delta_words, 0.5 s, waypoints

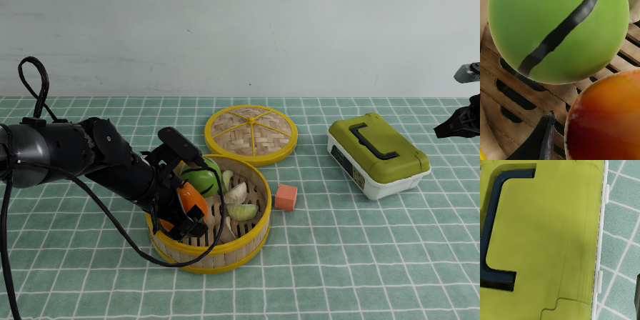R 390 403 525, -40 78 48, 87 16 47, 0. L -90 450 366, 37 88 30, 64 -1 -77, 92. Camera 513, 1 68 74, 100 -1 0

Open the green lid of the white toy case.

R right 11 down 8 away 4 tipnear 1 cw 2 tipleft 2 L left 1 up 56 near 1 tipaway 0 close 1
